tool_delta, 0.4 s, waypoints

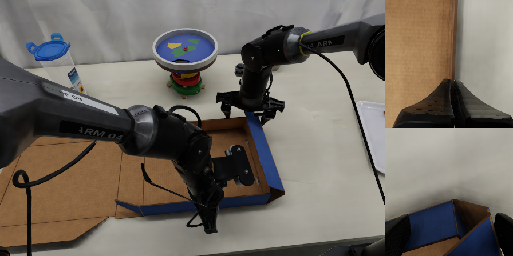R 136 496 431, 1 100 8, 97 1 -23, 83. L 35 490 200, 24 97 2, 9 0 -100, 2. Camera 548, -1 78 63, 100 2 0

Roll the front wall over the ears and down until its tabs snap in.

R496470490496501502501 L499499506500499504498
